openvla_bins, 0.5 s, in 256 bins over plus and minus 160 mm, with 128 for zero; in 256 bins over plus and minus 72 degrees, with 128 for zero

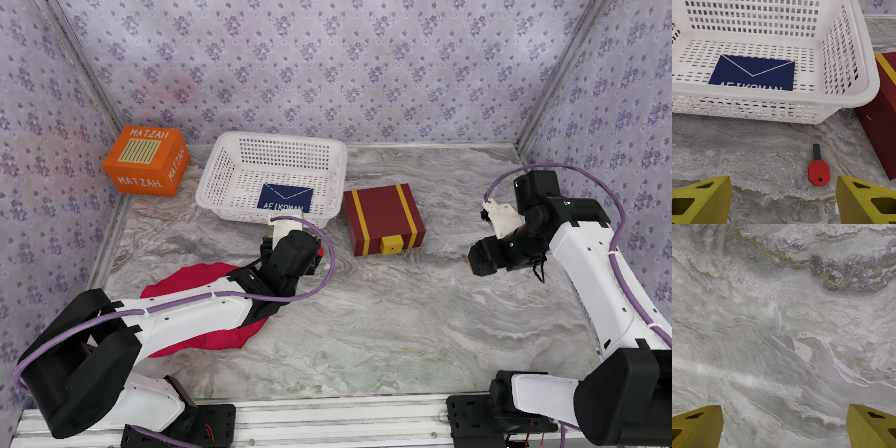R 314 76 785, -8 35 93, 97 -19 15, 60. L -89 34 830, 4 -42 91, 100 1 -4, 50. Camera 848, 2 -57 -82

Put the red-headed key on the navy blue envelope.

128 128 128 128 128 128 163 157 166 166 126 130 133 138
